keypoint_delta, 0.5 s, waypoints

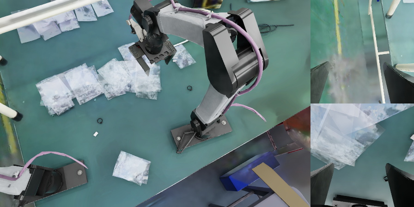R 12 634 410, -11 98 15, 81 0 58, 86. L -667 389 180, -29 55 79, 94 2 34, 87. Camera 709, 1 92 38, 100 -1 0

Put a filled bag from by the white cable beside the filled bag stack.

R566503548489498509500498509 L500500500500500500500499500
